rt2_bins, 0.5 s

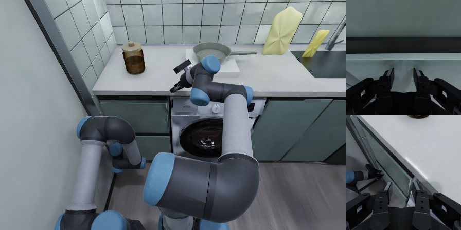R 604 -41 924, 43 52 -74, 78 -63 1, 35. L 656 341 355, 73 0 -69, 0 -100 -1, 35. Camera -126 -66 1496, 68 4 -73, 4 -100 -2

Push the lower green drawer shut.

0 129 128 131 129 126 128 150 132 128 128 128 127 128 150
